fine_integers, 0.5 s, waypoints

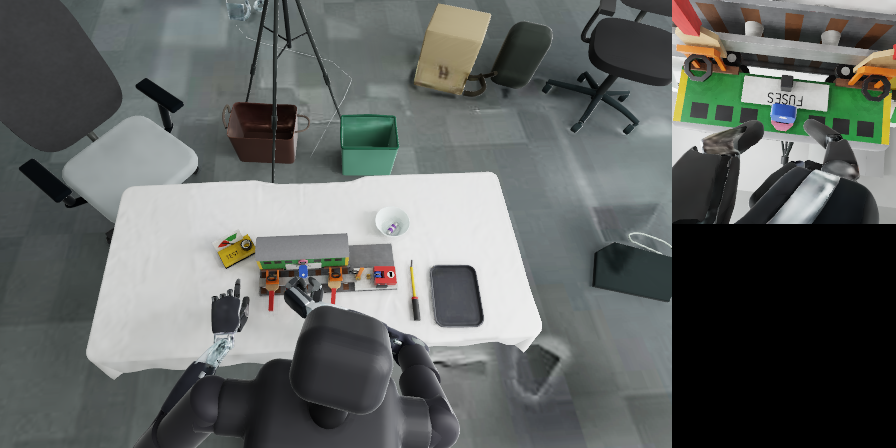R 347 96 119, 88 8 -46, -15 98 -11, 36, tips 18 13 127, 21 78 147, 6 39 86, -11 34 83, -29 33 81. L 296 264 161, 83 13 -55, 52 20 83, 52, tips -36 -1 127, -36 79 145, -11 34 85, 6 36 82, 22 39 80. Camera -10 -12 1197, 46 2 -89, 7 -100 2
34749,9640,11917,-2192,20417,-229,3609,1751,1252,12734,2109,7772,14736,583,3852,8638,-1131,3437,8278,-2854,3259,8075,29595,26359,16138,13901,18345,8973,5204,-3563,-147,12748,-3621,7879,14475,-1147,3434,8459,612,3615,8247,2200,3851,7957

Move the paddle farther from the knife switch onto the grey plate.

30676,14737,10444,-2881,21007,803,3605,1749,1331,12738,2106,7701,14729,583,3852,8638,-1131,3437,8278,-2854,3259,8075,29598,26359,16146,13913,18329,8975,5987,-3567,-123,12752,-3616,7863,14476,-1147,3434,8459,608,3618,8234,2200,3851,7957
